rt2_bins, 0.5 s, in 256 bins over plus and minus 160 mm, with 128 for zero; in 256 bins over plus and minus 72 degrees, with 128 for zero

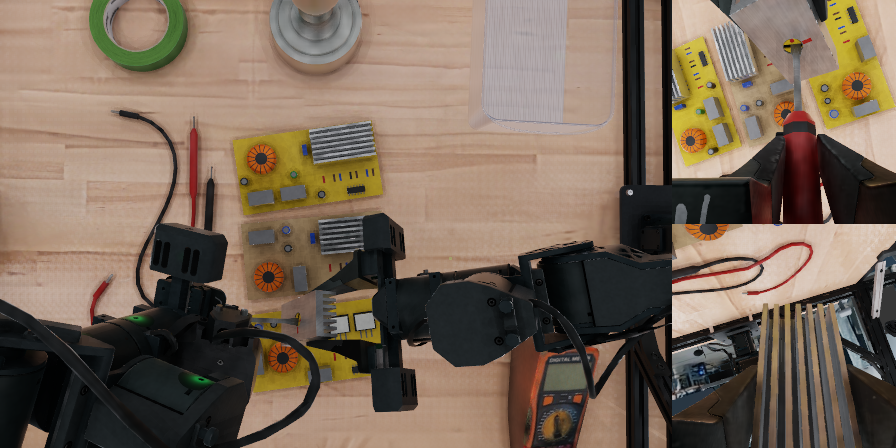R -83 -13 168, -17 88 -44, -95 -3 31, 44. L -79 76 206, 6 -36 -93, -97 20 -14, 17. Camera -4 -11 704, 3 -4 -100, 1 -100 4

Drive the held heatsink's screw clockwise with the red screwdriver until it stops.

0 128 128 128 128 128 128 255 127 128 127 127 96 112 255
